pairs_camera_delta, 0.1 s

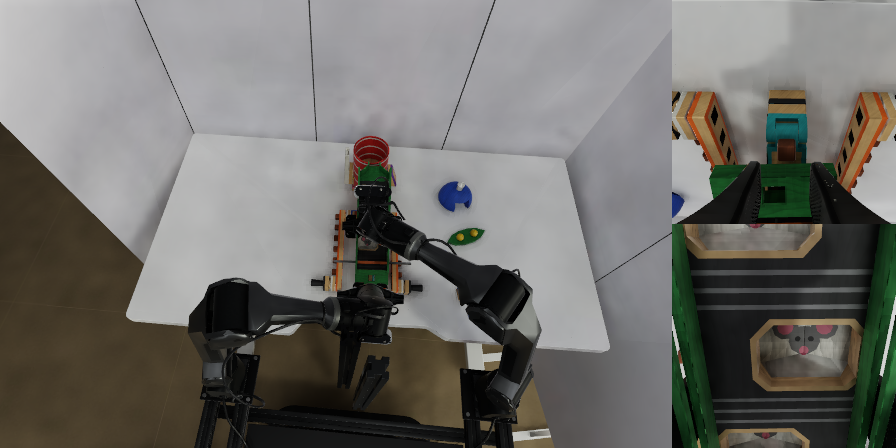R 91 8 990, 6 4 100, 100 3 -6, 80. L 77 156 945, 3 -6 100, -100 -5 3, 26. Camera 993, 1 -49 -87

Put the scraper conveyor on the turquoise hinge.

R: position x=-5 y=-12 z=-5 rotation rx=+2.3 ry=-1.5 rz=+1.0 grip=-40 | L: rotation rx=+0.0 ry=+0.1 rz=+0.0 grip=+1
